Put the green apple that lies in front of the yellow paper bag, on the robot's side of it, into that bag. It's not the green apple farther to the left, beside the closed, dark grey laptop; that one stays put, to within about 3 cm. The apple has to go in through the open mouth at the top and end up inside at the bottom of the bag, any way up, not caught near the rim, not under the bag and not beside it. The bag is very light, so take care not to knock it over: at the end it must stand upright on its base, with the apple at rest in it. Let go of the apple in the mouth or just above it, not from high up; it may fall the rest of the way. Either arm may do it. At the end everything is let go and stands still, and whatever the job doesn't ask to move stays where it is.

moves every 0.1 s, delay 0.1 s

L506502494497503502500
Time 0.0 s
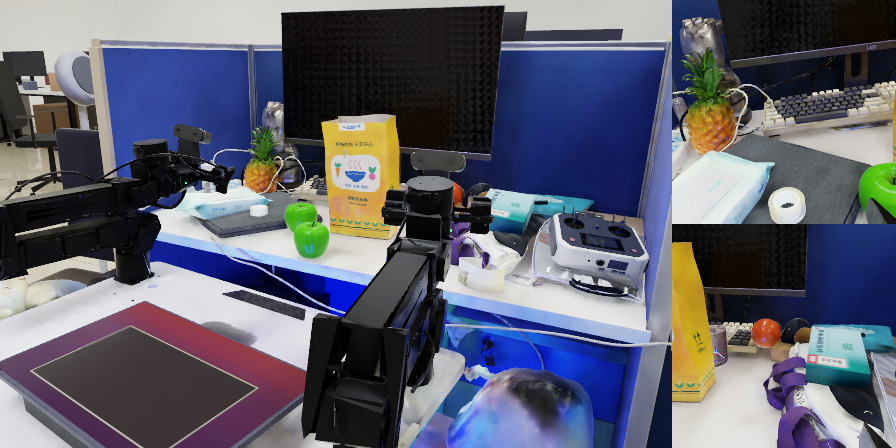C517 R545556471529489595596502471088 L435557548548494588587514453088

L511504489495506504500
L517507482492509507500
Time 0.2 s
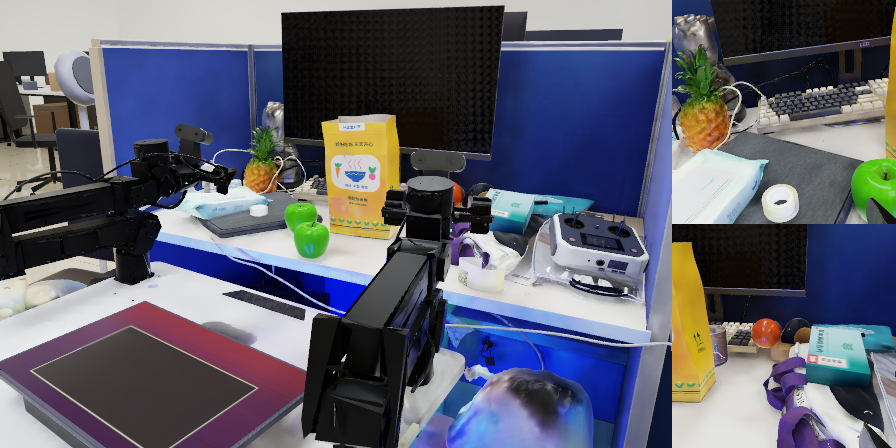C517 R545556471529489595596502471088 L437558547551497586585514450088

L521511478489510509500
L523514476488512510500
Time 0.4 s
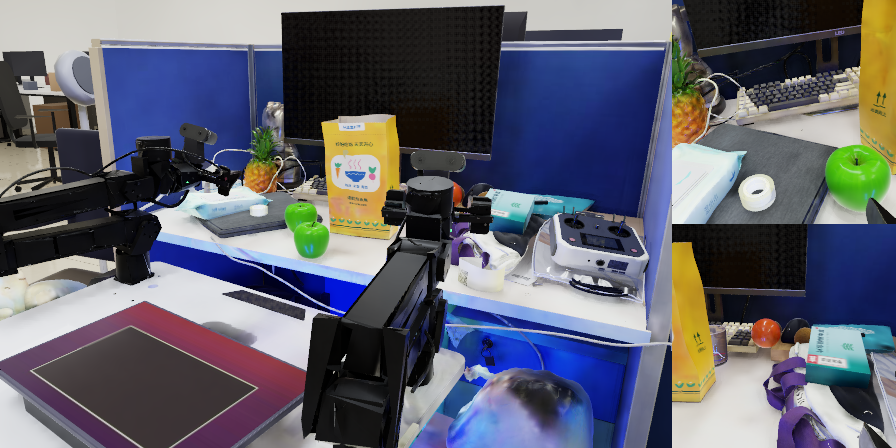C517 R545556471529489595596502471088 L441559542557504582581514443088

L522515477487511510500
L523515477487511510500
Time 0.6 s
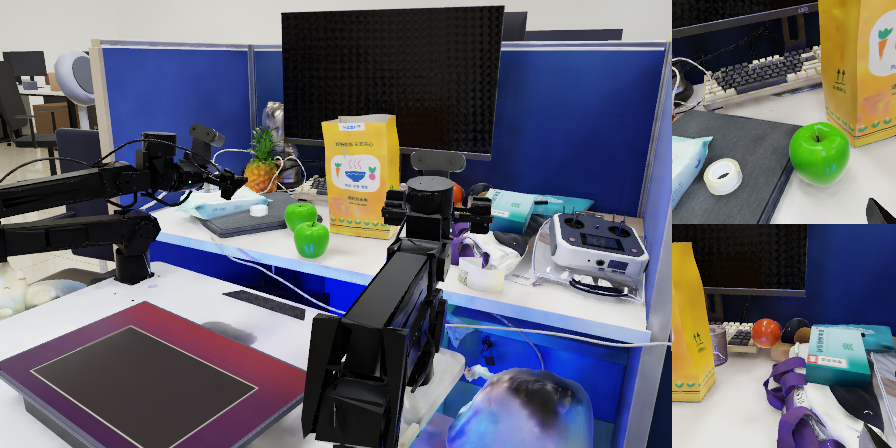C517 R545556471529489595596502471088 L446561537564514576574515434088

L524514477487512510500
L524515478488512510500
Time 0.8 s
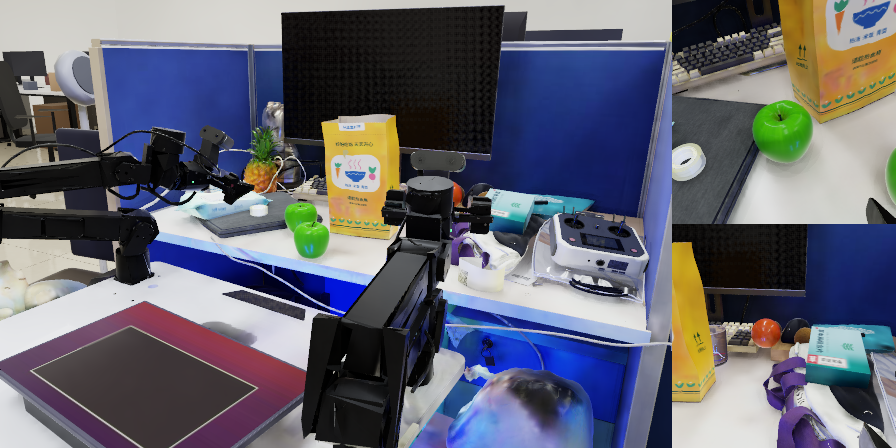C517 R545556471529489595596502471088 L451564532569525568567515427088

L525516478488512509500
L525517479487512508500
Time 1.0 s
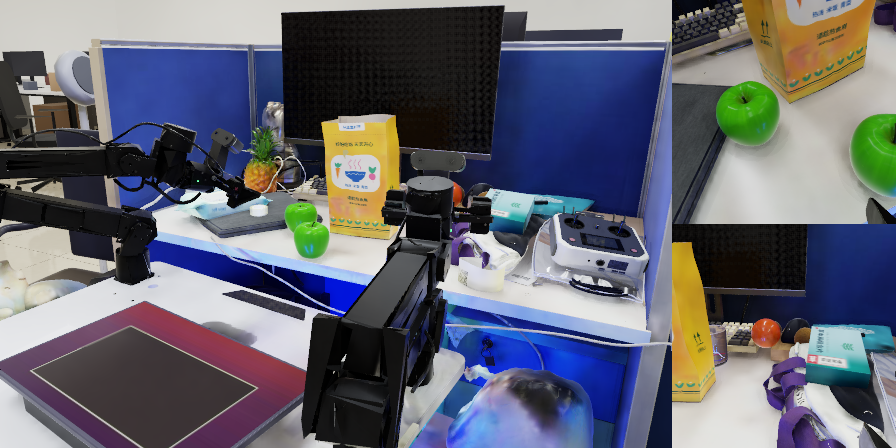C517 R545556471529489595596502471088 L455568528572535560560514421088

L524515481488512507500
L517510487492509505500
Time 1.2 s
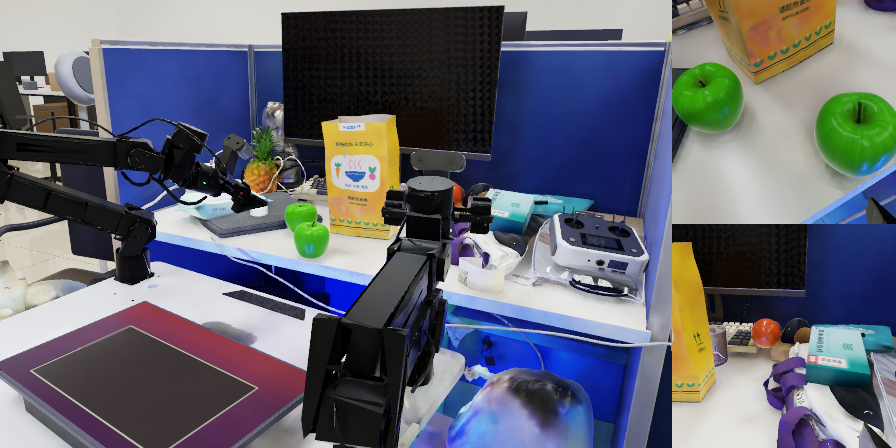C517 R545556471529489595596502471088 L460572524574545551552511415088

L514507490493507503500
L514506492494506502500
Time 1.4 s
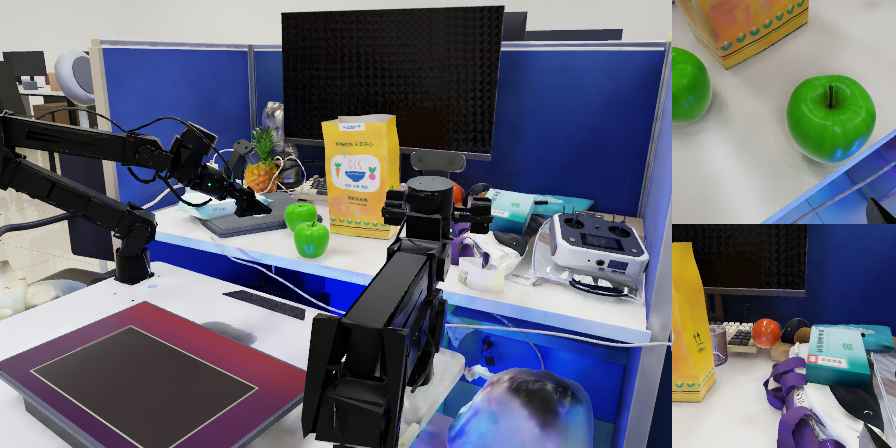C517 R545556471529489595596502471088 L462574521574550544547508412088

L513506492494506502500
L511503494495505502500
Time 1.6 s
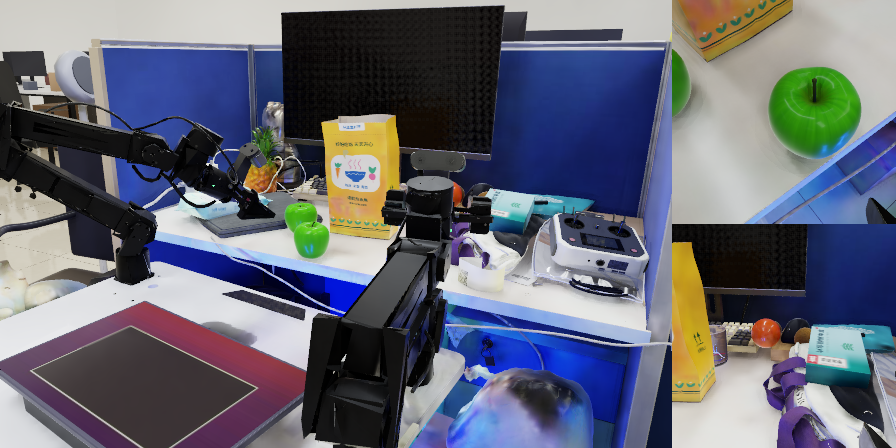C517 R545556471529489595596502471088 L465577519574555538542505410088

L509501496497504501500
L508501497498503500500
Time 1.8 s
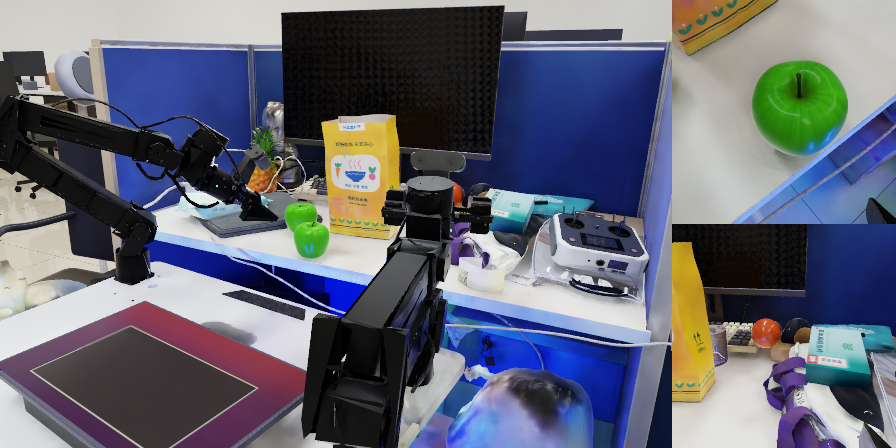C517 R545556471529489595596502471088 L466578519574557535540504409088

L507502498498503500500
L507501498497503500500
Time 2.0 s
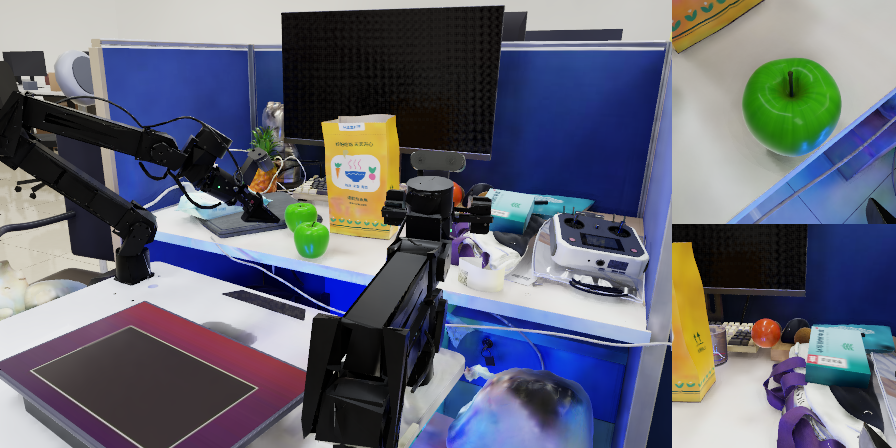C517 R545556471529489595596502471088 L467579518574558533539503408088

L507501498498503500500
L507501498498503500500
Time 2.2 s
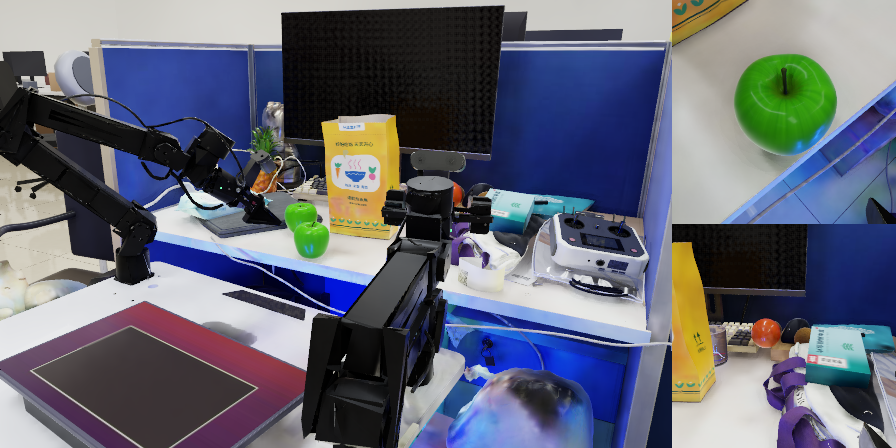C517 R545556471529489595596502471088 L468580518574560531538501407088

L505499499
L503497500
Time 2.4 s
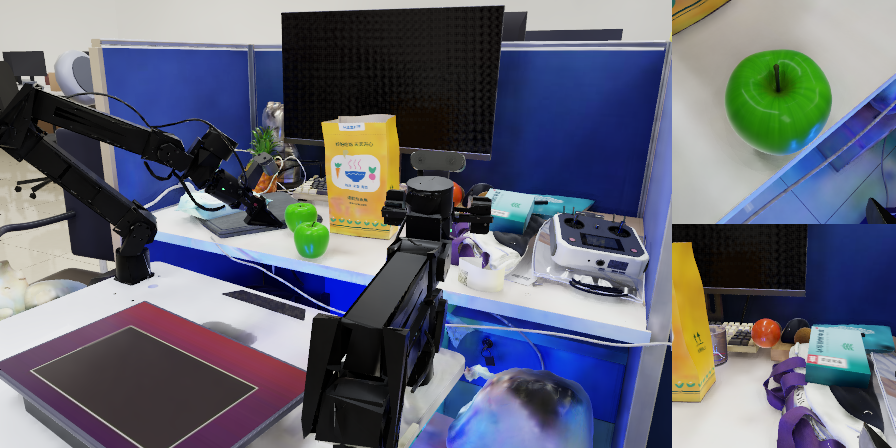C517 R545556471529489595596502471088 L469581517574561529536500407088

L502496500
L502496500
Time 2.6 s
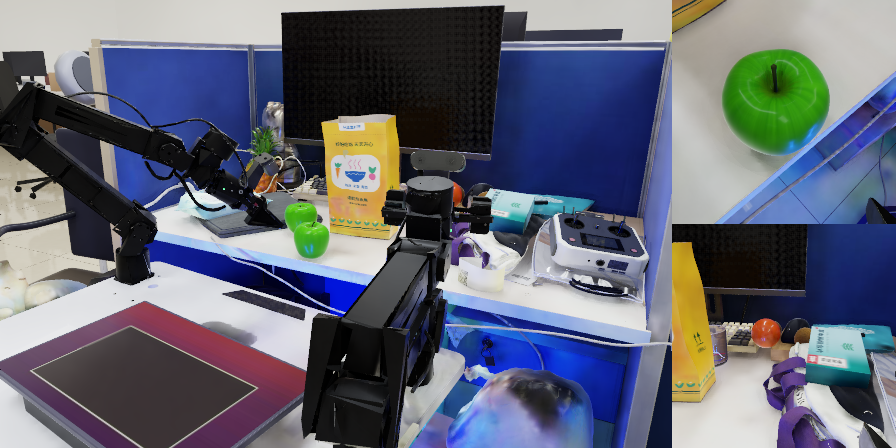C517 R545556471529489595596502471088 L469581517574561528536500407088

L502496500
L502497501
L501498500
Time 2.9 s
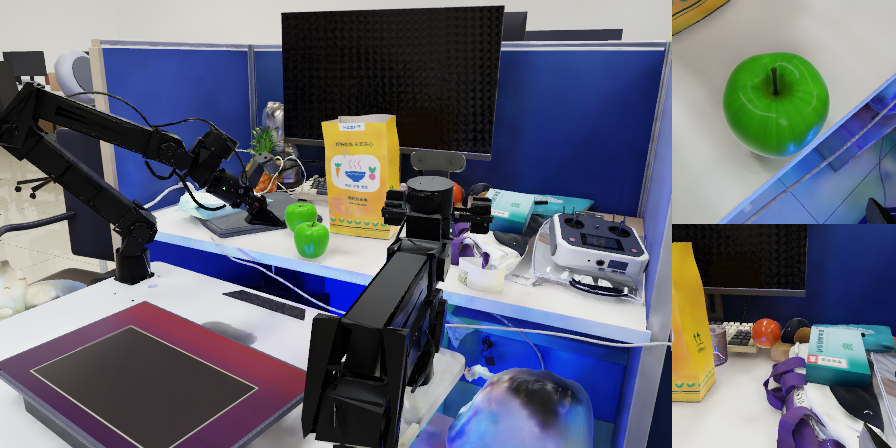C517 R545556471529489595596502471088 L469581517574561528536500407088

hold
hold
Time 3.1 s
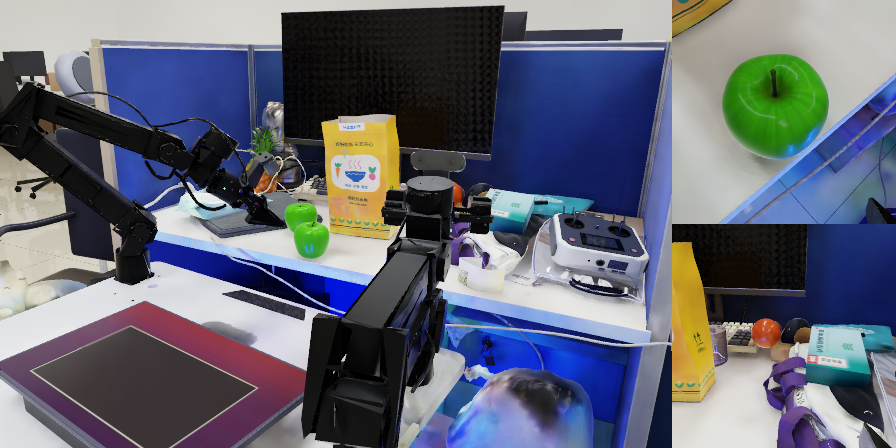C517 R545556471529489595596502471088 L470580517574561528536500407088

hold
hold
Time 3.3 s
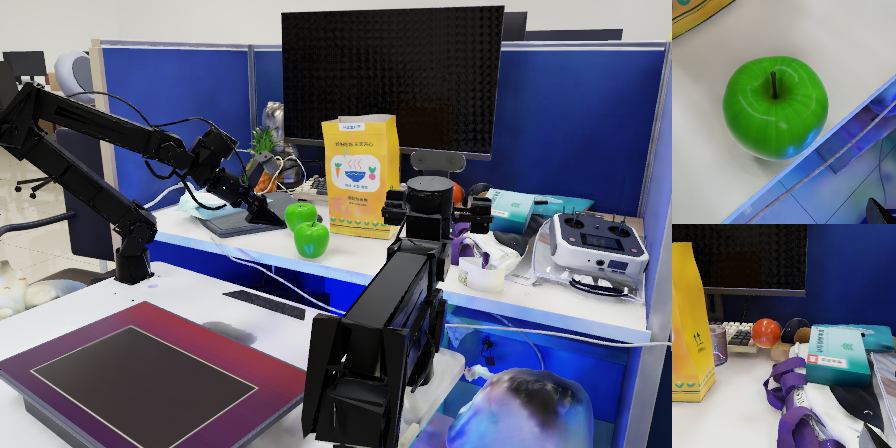C517 R545556471529489595596502471088 L470580517574561528536500407088

L510505503
L521511506
L528515509
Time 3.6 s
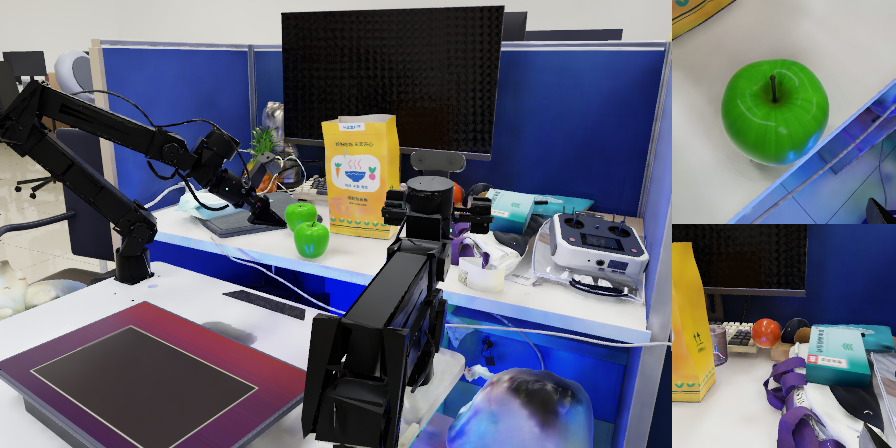C517 R545556471529489595596502471088 L472582518574561528536500407088

L529515511
L525510510
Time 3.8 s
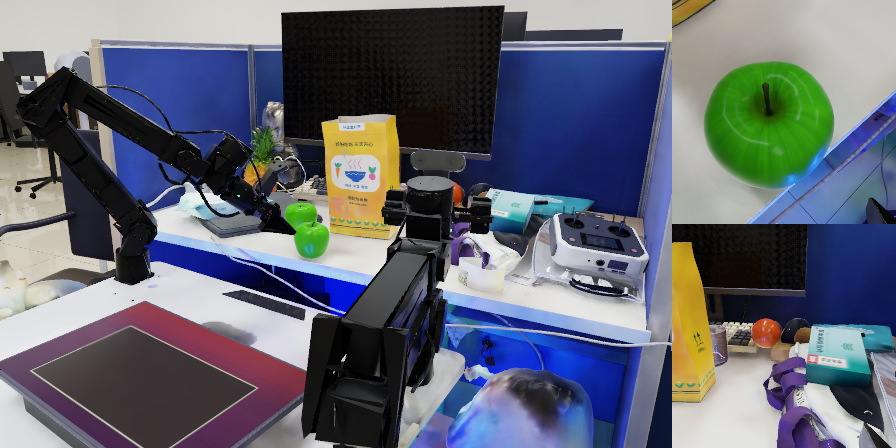C517 R545556471529489595596502471088 L477586519573563527535500406088

L521508508
L518507507
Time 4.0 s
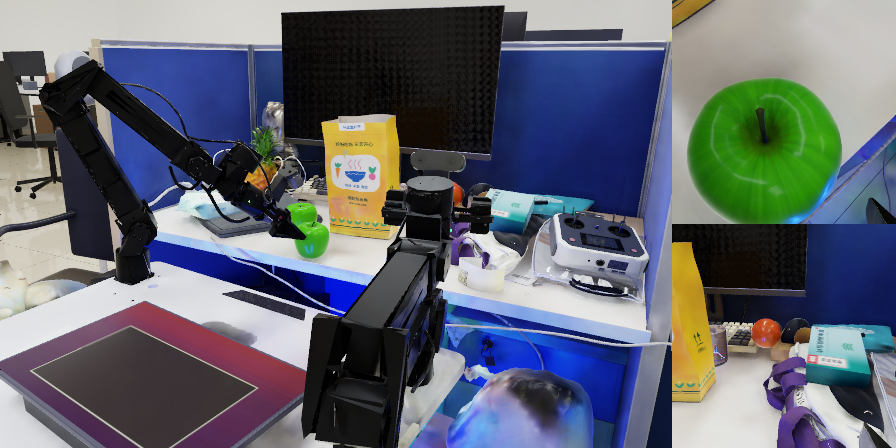C517 R545556471529489595596502471088 L482589521574562528535500407088

L514508506
L512506505
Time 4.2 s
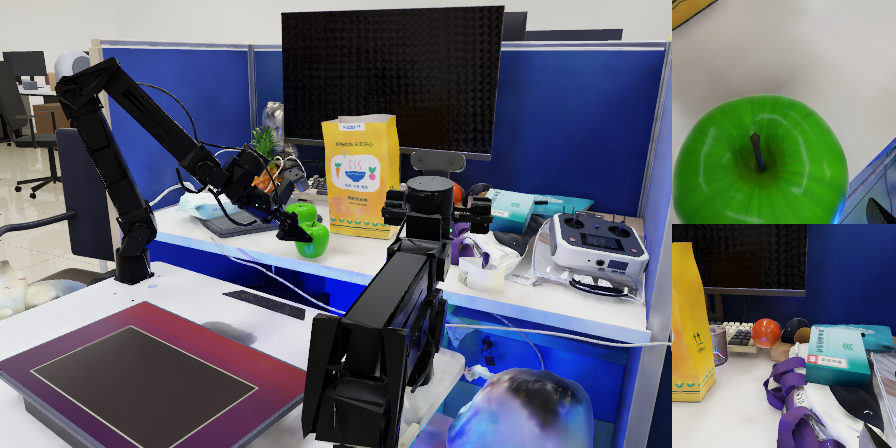C517 R545556471529489595596502471088 L485591522574562528535500406088

L509505504
L506502503
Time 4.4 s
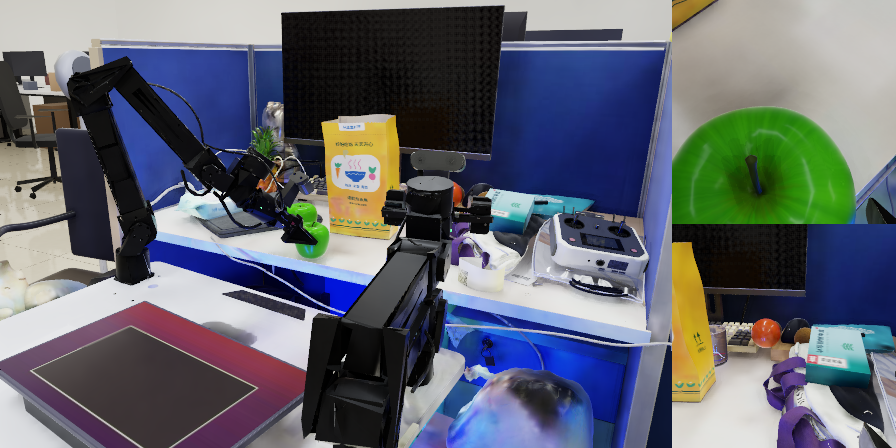C517 R545556471529489595596502471088 L486592522574561528535500407088

L505502502
L505503502
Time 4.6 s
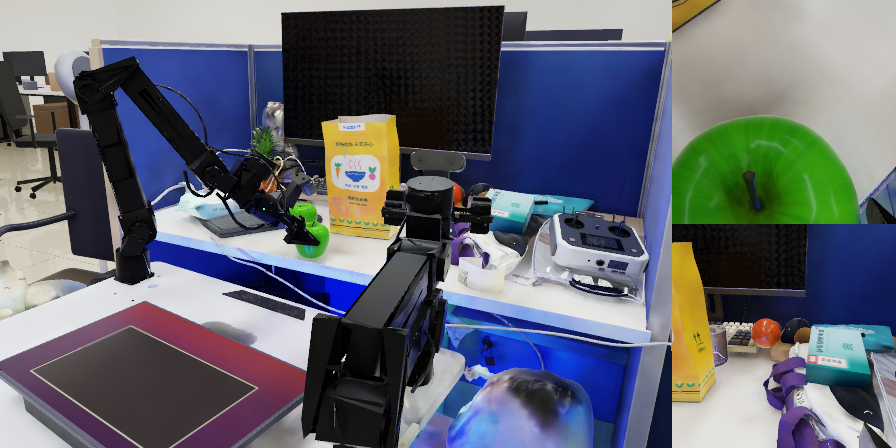C517 R545556471529489595596502471088 L488593523574561528535500407088

L505505503
L506504503
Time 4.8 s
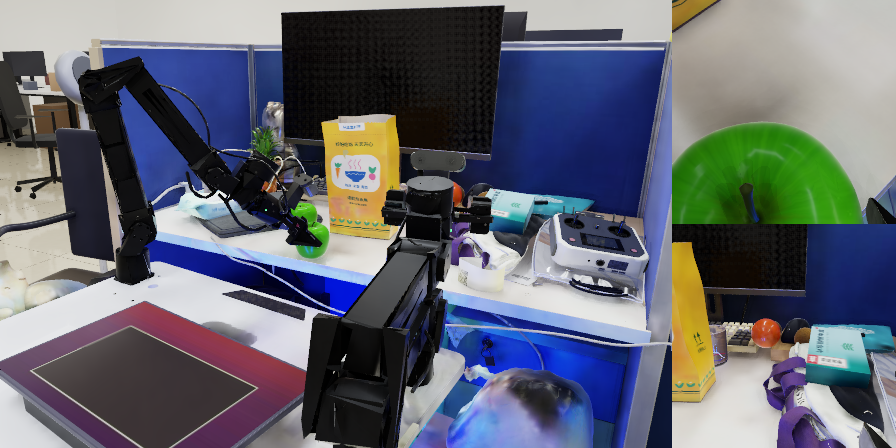C517 R545556471529489595596502471088 L489594523574561528535500407088

L505503502
L503502501500500500460
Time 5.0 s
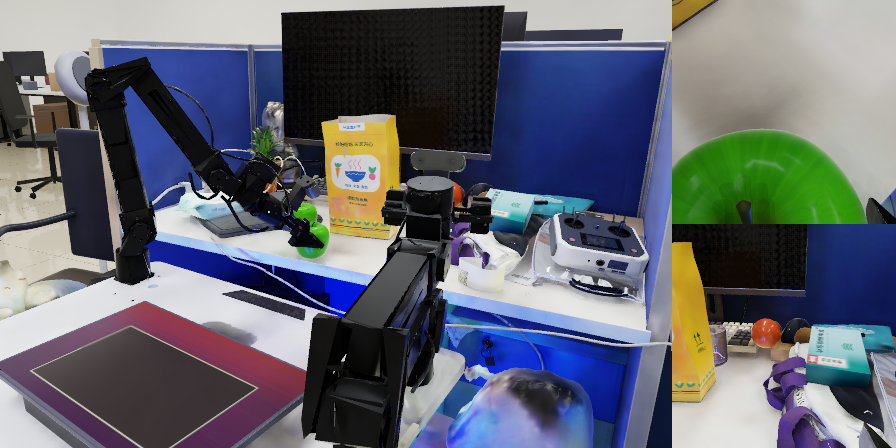C517 R545556471529489595596502471088 L490594524574561528536500407088

L501501501500500500460
L500500500500500500460
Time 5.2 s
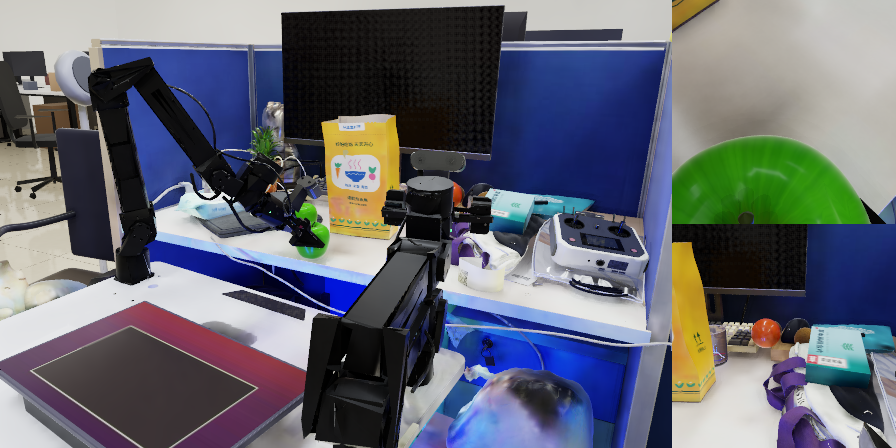C517 R545556471529489595596502471088 L490595524574561528535500407077

L499500500500500500460
L499501500500500500460
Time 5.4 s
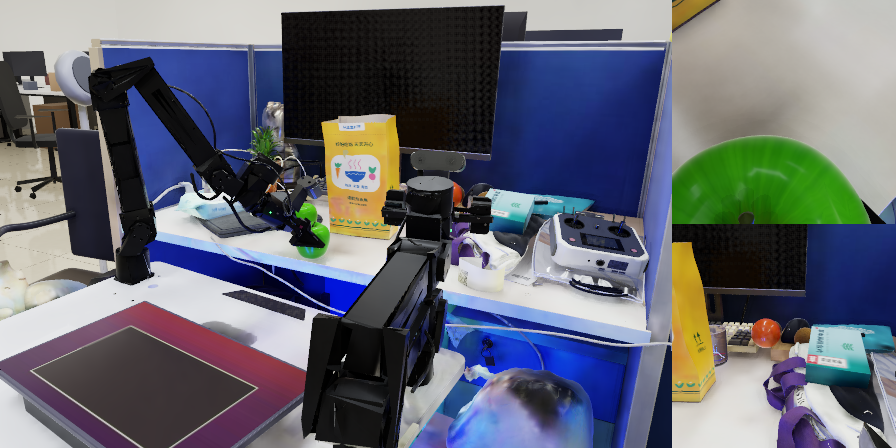C517 R545556471529489595596502471088 L490595524574561528535500406077

hold
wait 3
L500487500
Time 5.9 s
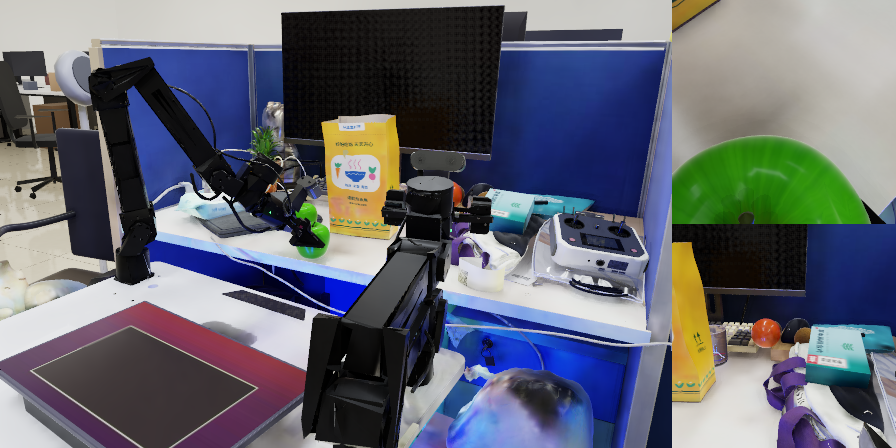C517 R545556471529489595596502471088 L490595524574561528535500406077

L500474501
L501458502500499500490
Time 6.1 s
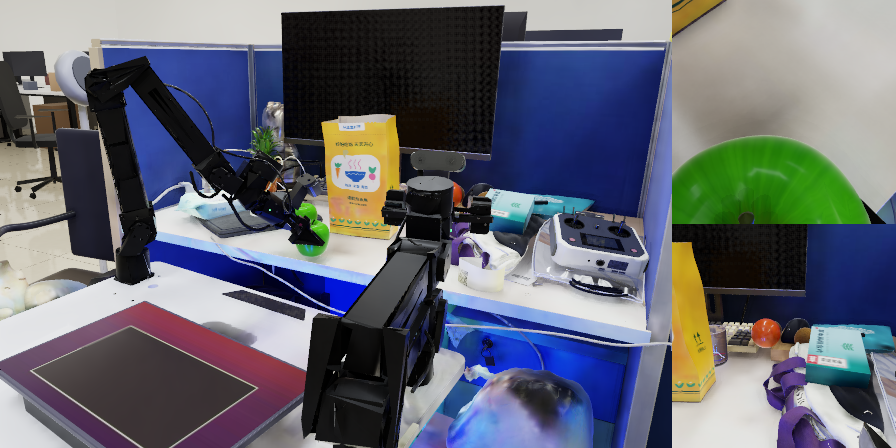C517 R545556471529489595596502471088 L490591524575560528535500406077

L500453503500497502490
L500451505499496502490
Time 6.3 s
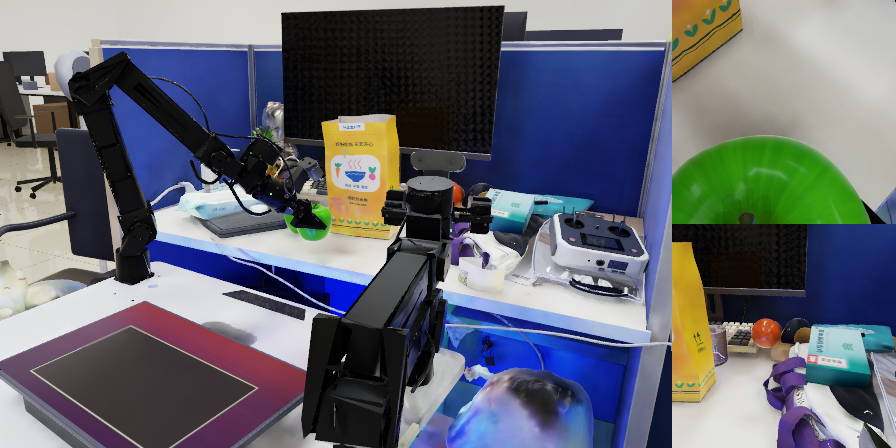C517 R545556471529489595596502471088 L492579525575559529536500407077

L500451506499495503490
L502452508499494503490
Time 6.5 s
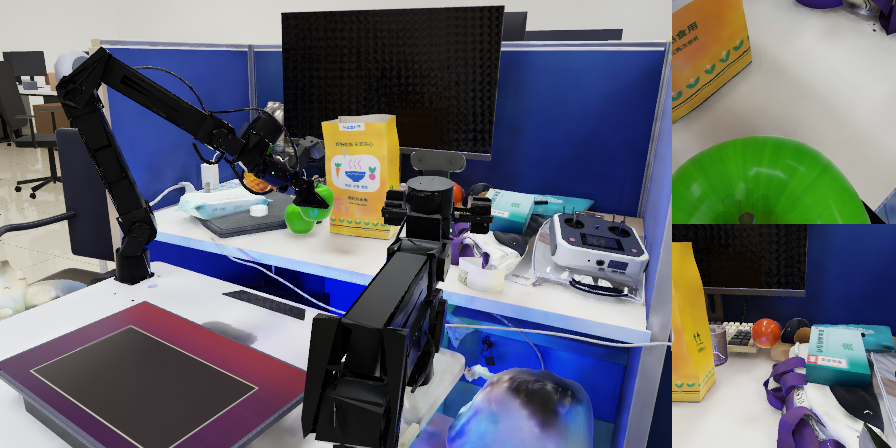C517 R545556471529489595596502471088 L493569526575559531538500407077

L503451510499494503490
L504452513498494502490
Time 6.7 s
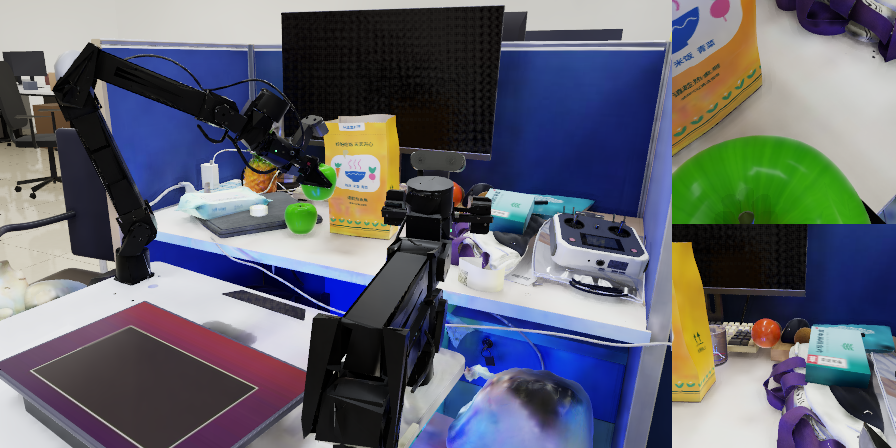C517 R545556471529489595596502471088 L494561528574559533540501408077

L506453515498495502490
L508455518499494503490
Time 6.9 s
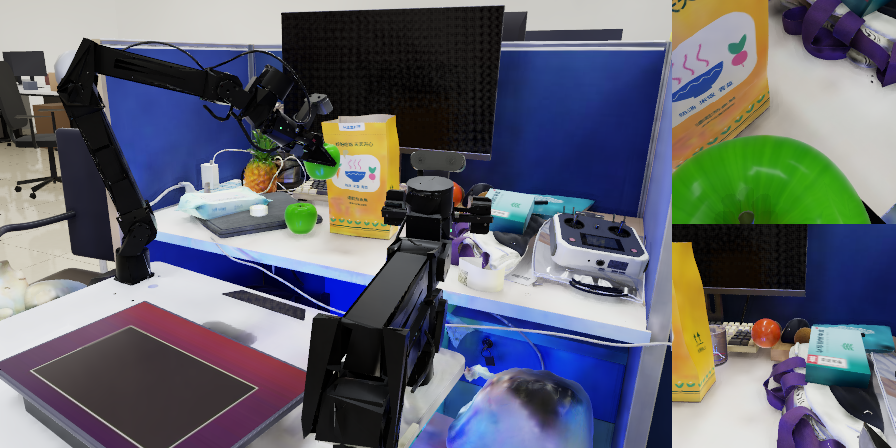C517 R545556471529489595596502471088 L496550530573559534542500409077

L509455519499494503490
L511458523499494502490
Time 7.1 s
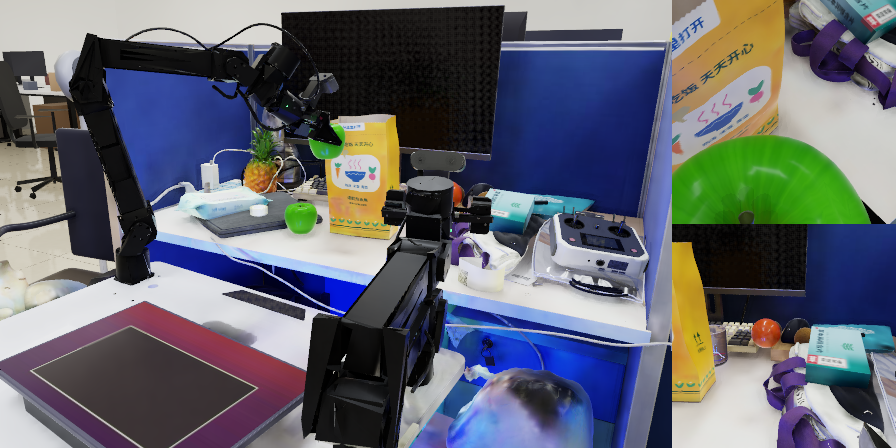C517 R545556471529489595596502471088 L499540534572559536545500411077

L512460526499494502490
L516465530499495502490
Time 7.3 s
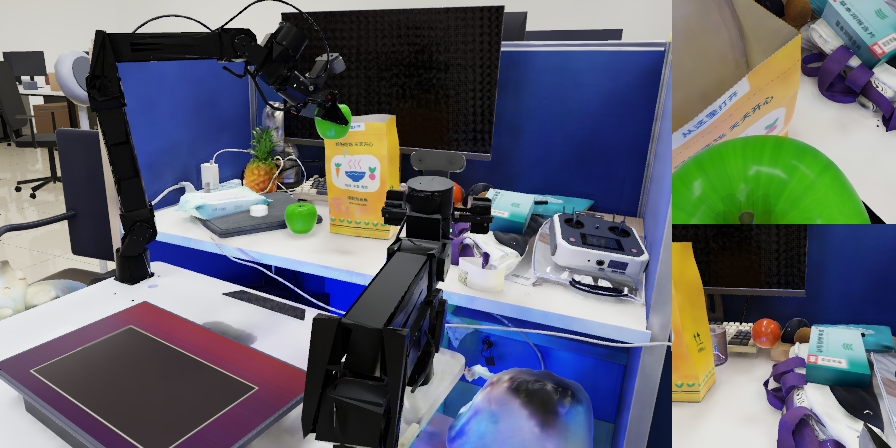C517 R545556471529489595596502471088 L502531539571559539548500412077

L519468533499495502490
L519481532499496502490
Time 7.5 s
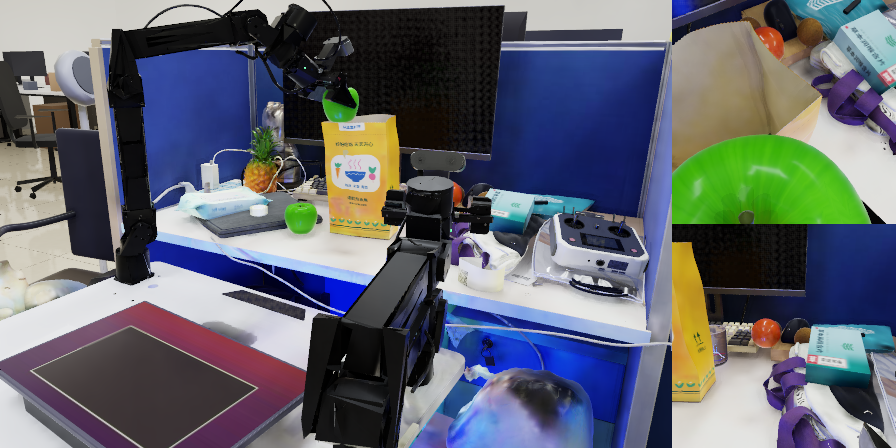C517 R545556471529489595596502471088 L508521547569559542552500415077

L518493529498498502490
L517497526
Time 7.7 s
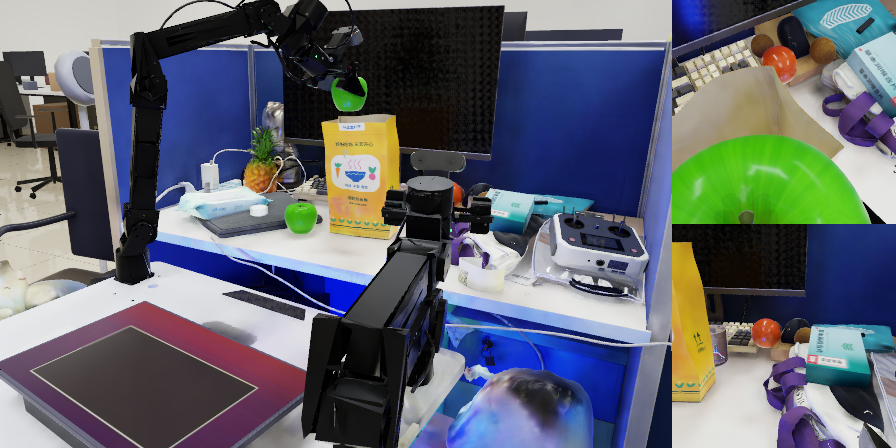C517 R545556471529489595596502471088 L512519554568560543554500416077

L516504524
L513509519
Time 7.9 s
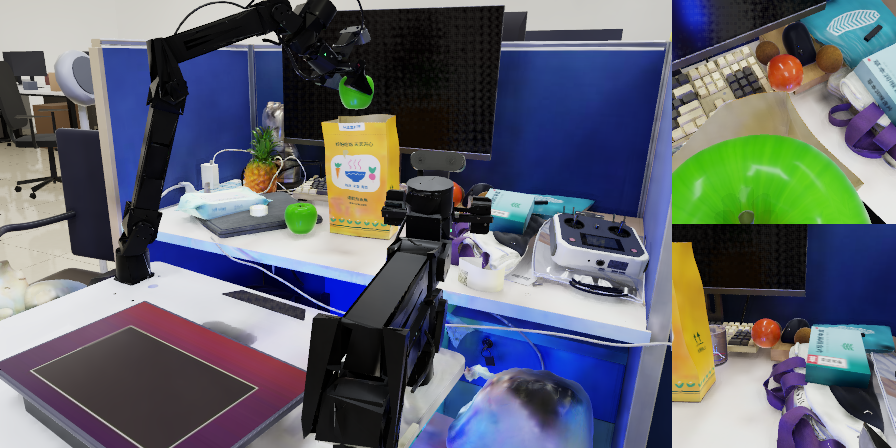C517 R545556471529489595596502471088 L515519558567560543554499416077

L511511515
L509508512
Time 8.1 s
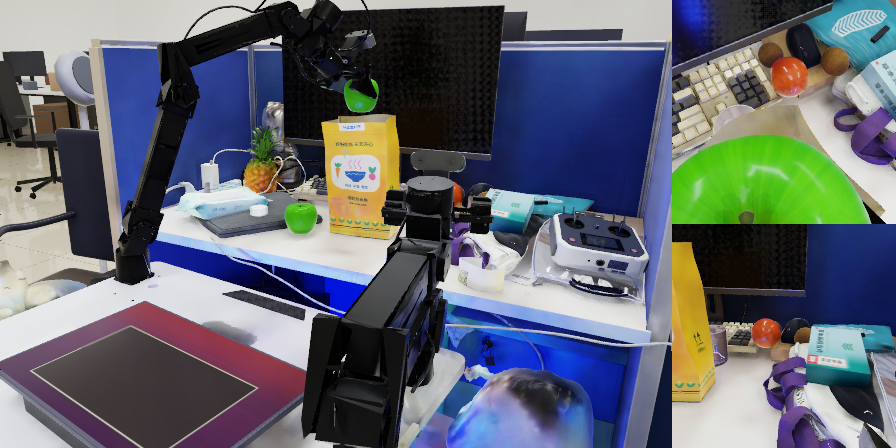C517 R545556471529489595596502471088 L517522561567561542554499416077

L507503509
L505503508
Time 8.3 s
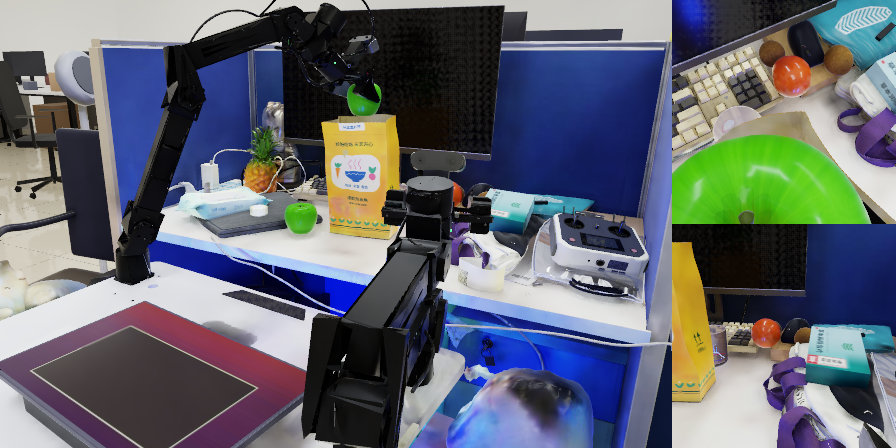C517 R545556471529489595596502471088 L519524564566562542554499416077

L504503506
L504504505
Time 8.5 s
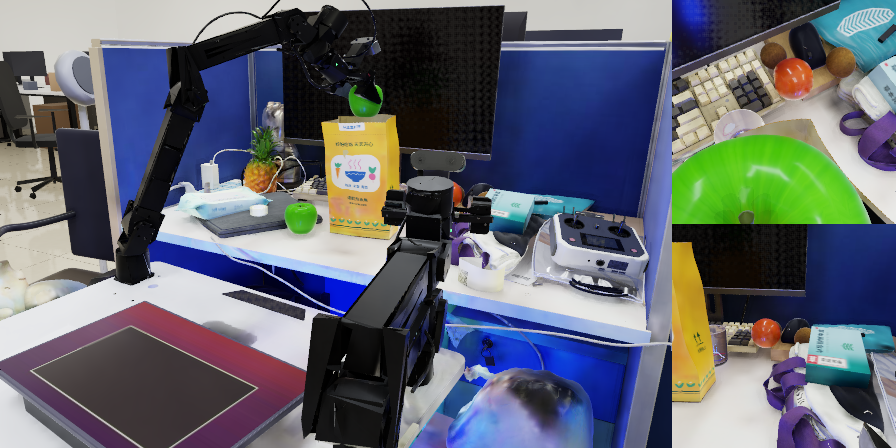C517 R545556471529489595596502471088 L519524565567562542554499416077

L504505504
L504506504
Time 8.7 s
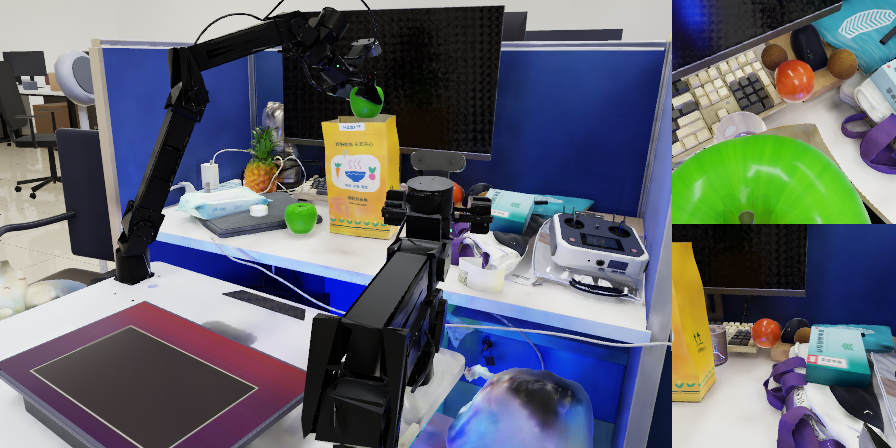C517 R545556471529489595596502471088 L520525566567561542554499416077

L503505504
L503504504
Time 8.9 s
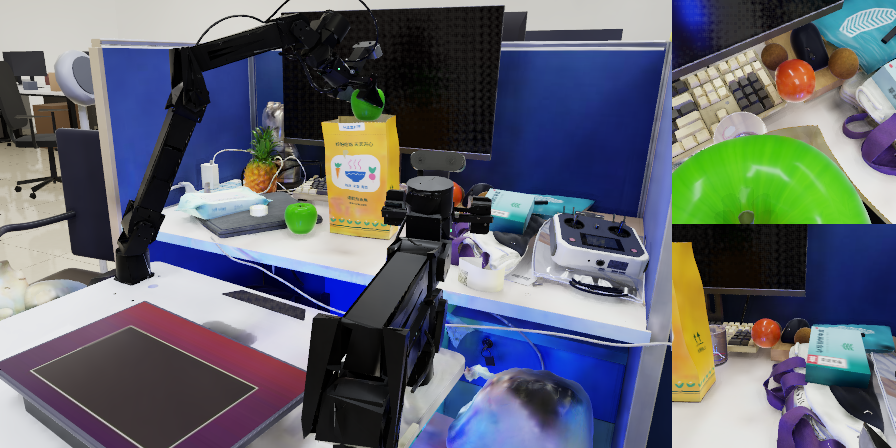C517 R545556471529489595596502471088 L521527567567562542554499416077

L502501502
hold
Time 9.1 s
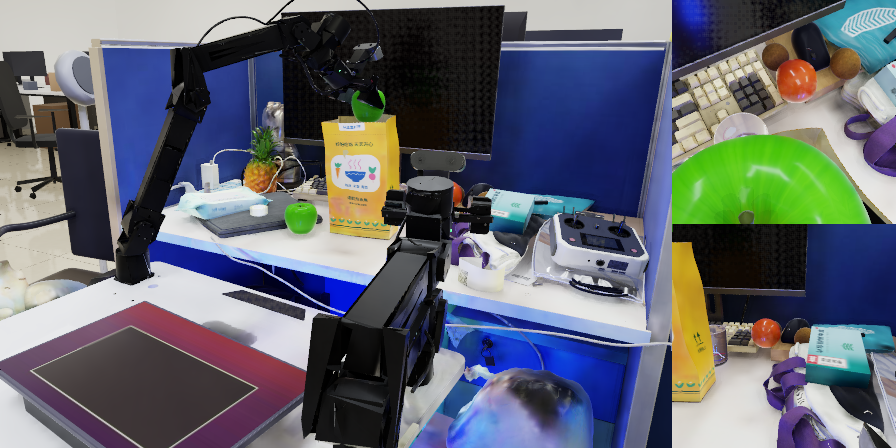C517 R545556471529489595596502471088 L521528567567562542554499416077

hold
hold
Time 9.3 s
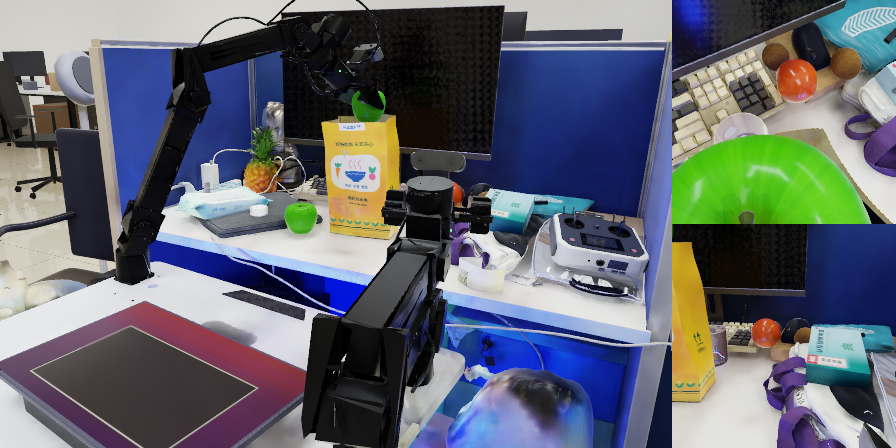C517 R545556471529489595596502471088 L521528567567562542554499416077

L500499500501500500514
L500499500501500500511
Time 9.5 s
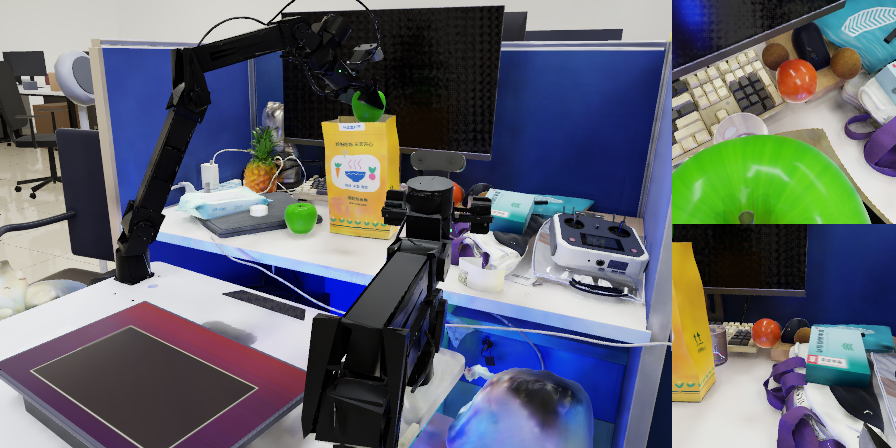C517 R545556471529489595596502471088 L521528567567562542554500416077

L500499500500499500509
hold
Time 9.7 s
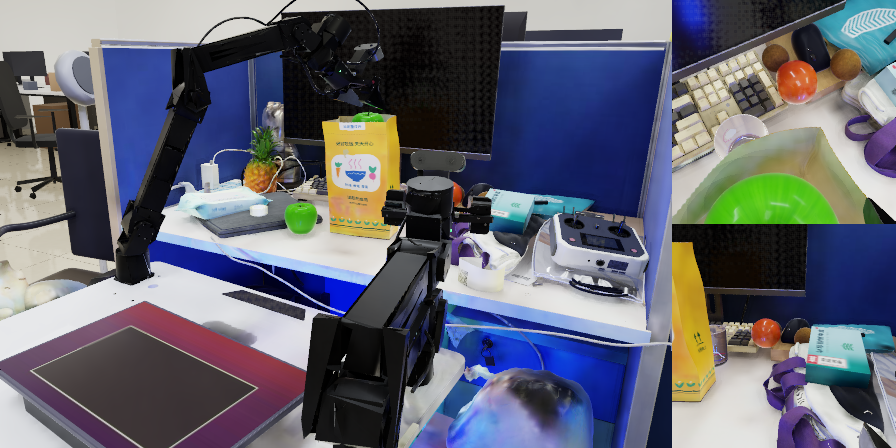C517 R545556471529489595596502471088 L521527567567561542554500416086

hold
L499502499
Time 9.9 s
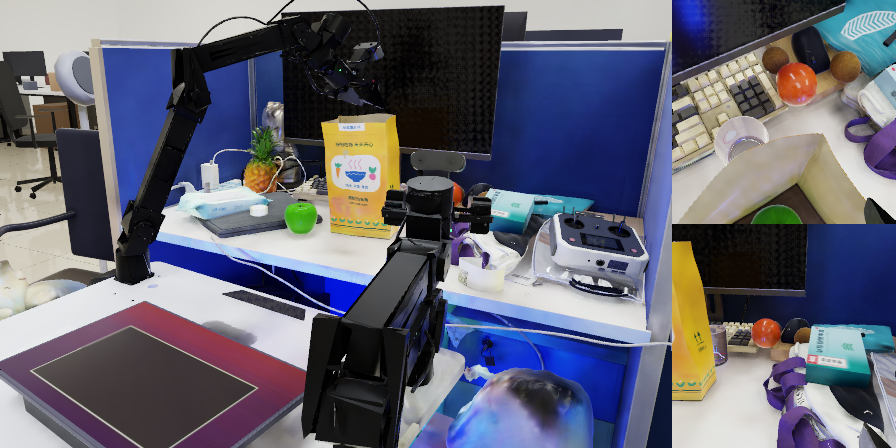C517 R545556471529489595596502471088 L521527567567561542554500416086

L489490493
L480477487
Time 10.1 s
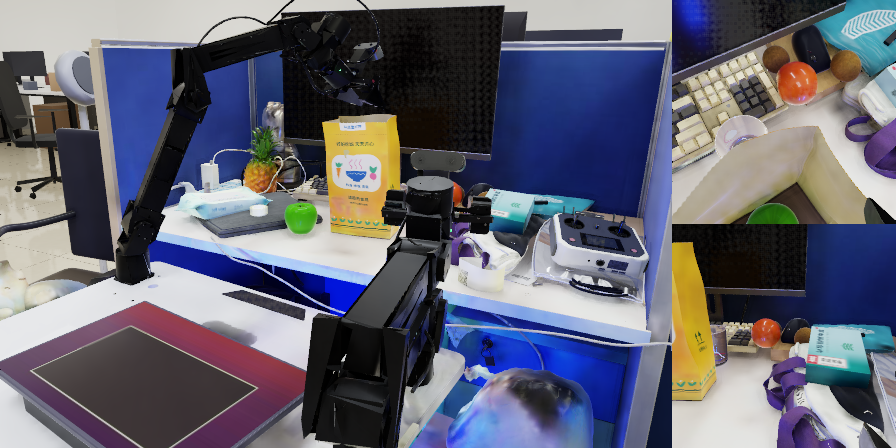C517 R545556471529489595596502471088 L521527567566562542554500416086

L470462481
L466455478
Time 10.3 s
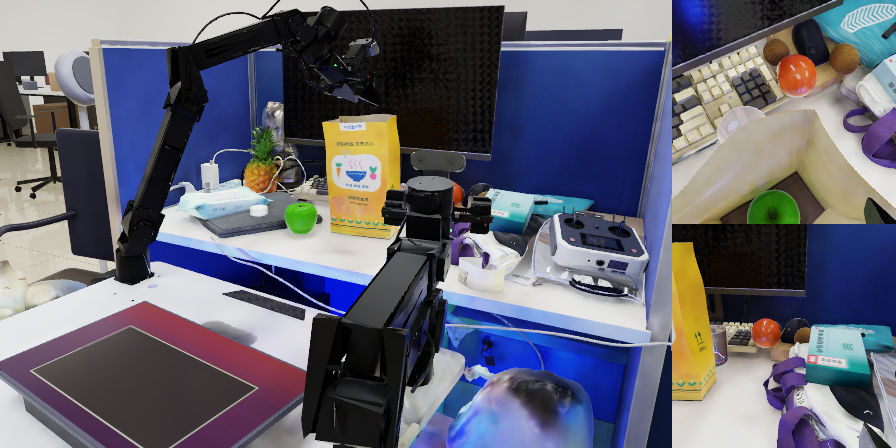C517 R545556471529489595596502471088 L517523565566562542554500416086

L467461478
L469467479
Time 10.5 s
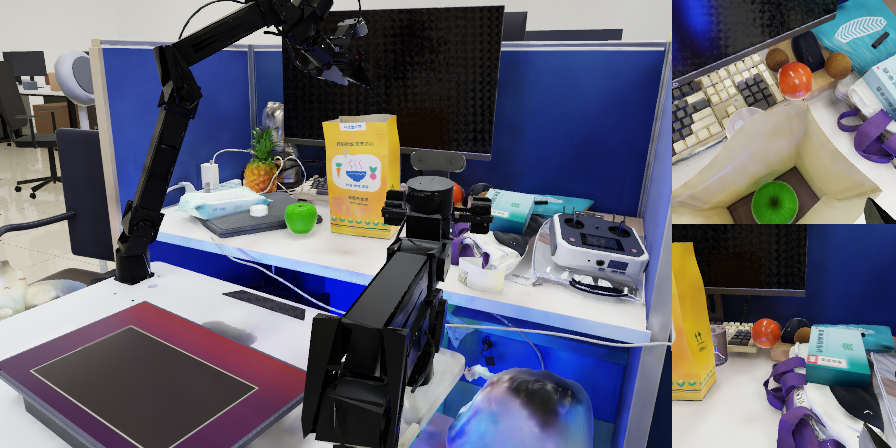C517 R545556471529489595596502471088 L510511560568560543554500416086

L480484488
L492499495
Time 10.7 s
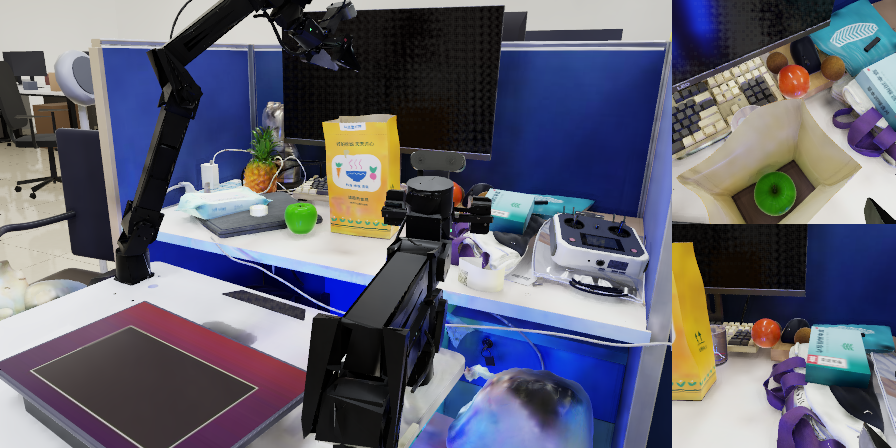C517 R545556471529489595596502471088 L506505557568559543554500416086

L499507499
L500503500
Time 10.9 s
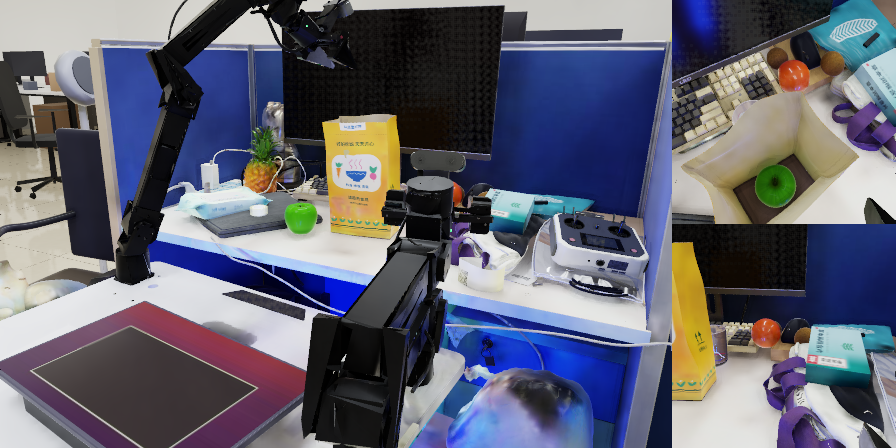C517 R545556471529489595596502471088 L505506557567561543554500416086

hold
hold
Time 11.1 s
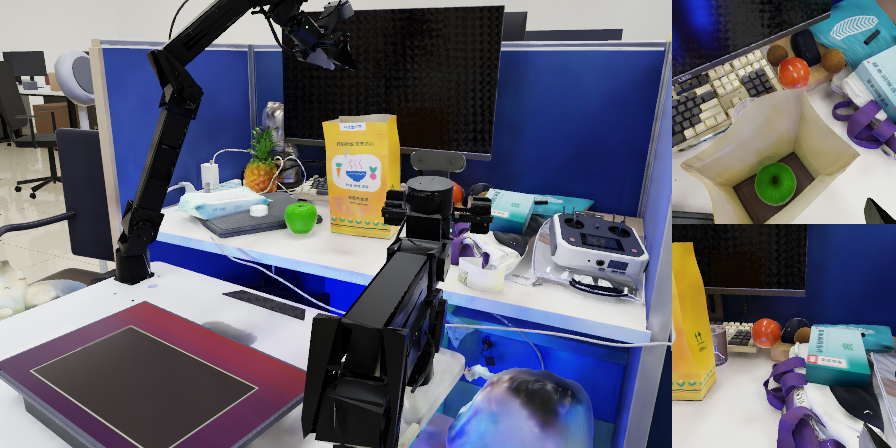C517 R545556471529489595596502471088 L505506557567561543554500416086

hold
hold
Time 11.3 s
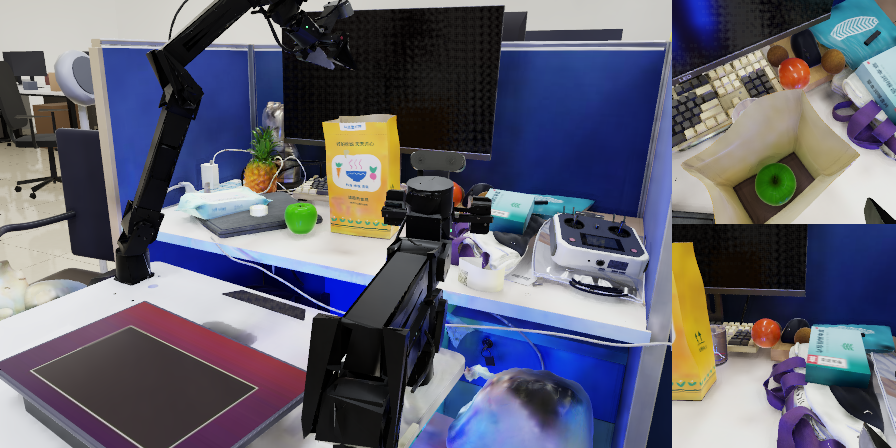C517 R545556471529489595596502471088 L504506557567561543554500416086

hold
hold
